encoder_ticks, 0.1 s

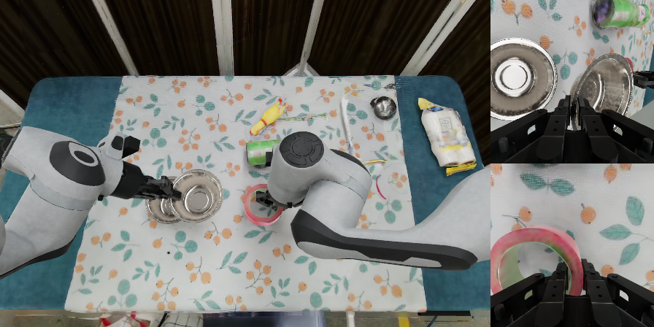R joints -59 47 73 -140 -68 131 18, 429 -88 66, 0 1 -100, 5 -100 -1, 14. L joints 8 0 -3 -149 -56 131 2, 416 173 140, 3 -63 -78, 4 -78 63, 9. Camera 199 -12 850, 40 2 -92, 6 -100 0
1377,2588,2882,460,1273,3536,2251,14,2136,2048,2013,354,1408,3540,2069,9

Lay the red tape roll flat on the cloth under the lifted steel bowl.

1455,2602,2839,489,1251,3542,2295,0,2136,2048,2013,354,1408,3540,2069,0
